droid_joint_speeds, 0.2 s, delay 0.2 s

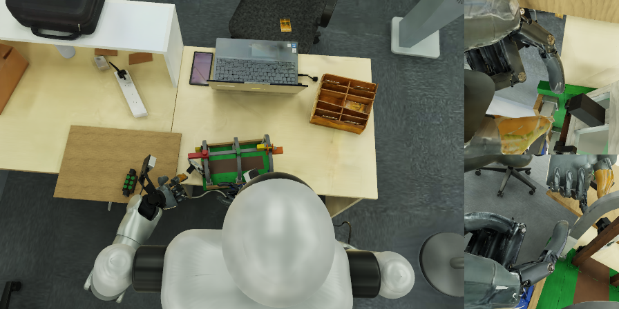R joints -17 0 64 -75 -43 -24 -1, 259 95 125, 9 99 15, 79 2 -61, 57, tips 24 99 131, 18 161 138, 2 107 74, -19 110 78, -39 109 74. L joints -1 20 -16 -95 63 26 39, 326 226 70, 52 -85 1, 1 2 100, 27, tips 55 -112 114, 58 -146 129, 28 -105 67, 7 -114 72, -12 -119 68. Camera -21 46 1323, 33 1 -94, 3 -100 0

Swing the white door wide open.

[0.00, 0.00, 0.00, 0.00, 0.00, 0.00, 0.00, 0.35, 0.000, 0.000, 0.000, 0.000, 0.000, 0.000, 0.000, 0.000, 0.000, 0.000, 0.000, 0.000, 0.000, 0.000, 0.000, -0.20, -0.04, -0.06, 0.36, 0.01, -0.20, -0.06, 0.74, 0.000, 0.000, 0.000, 0.000, 0.000, 0.000, 0.000, 0.000, 0.000, 0.000, 0.000, 0.000, 0.000, 0.000, 0.000]
